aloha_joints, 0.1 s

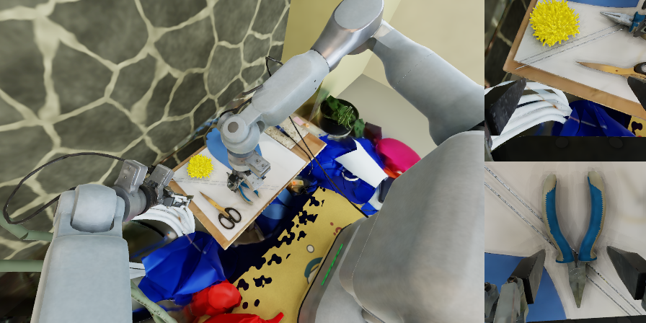R joints -144 -72 92 93 3 8 -65, 429 -17 24, -1 0 -100, 19 98 0, 66. L joints -40 -38 86 -84 -56 21 53, 543 145 135, 9 -55 -83, -98 -17 0, 100. Camera 228 259 763, 30 -41 -86, -81 -59 0
[-0.702, -0.663, 1.504, -1.464, -0.977, 0.369, 0.929, 0.99, -2.507, -1.252, 1.599, 1.625, 0.061, 0.138, -1.127, 0.65]

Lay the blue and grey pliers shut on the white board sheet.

[-0.702, -0.663, 1.504, -1.464, -0.977, 0.369, 0.929, 1.00, -2.459, -1.235, 1.624, 1.646, 0.098, 0.148, -1.165, 0.65]
